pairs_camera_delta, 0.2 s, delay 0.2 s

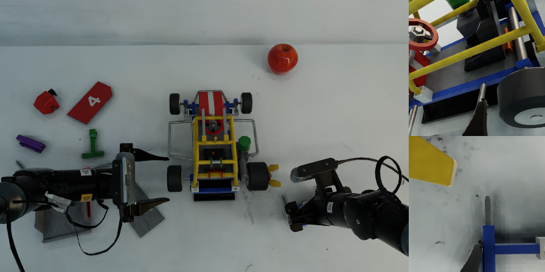R 218 149 696, -11 19 98, 96 -23 15, 87. L -83 86 657, 86 0 51, 2 100 -4, 72. Camera 684, 0 -53 -85

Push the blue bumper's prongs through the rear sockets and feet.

R: position x=+0 y=-15 z=-24 rotation rx=+0.5 ry=-0.1 rz=-0.3 grip=-41 | L: position x=+0 y=+0 z=+0 rotation rx=+0.0 ry=+0.0 rz=+0.1 grip=-1
